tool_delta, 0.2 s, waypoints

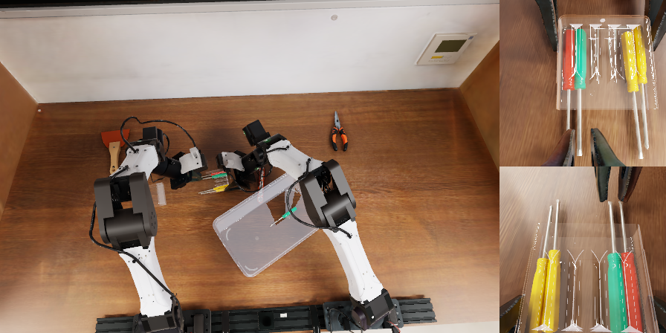R -71 925 417, -74 64 -19, -24 1 97, 75. L -157 907 415, 60 79 12, 23 -3 -97, 12. Camera 940, 1 89 45, 100 -1 0

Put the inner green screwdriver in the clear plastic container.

R500500500500500500486 L500500500500500500501
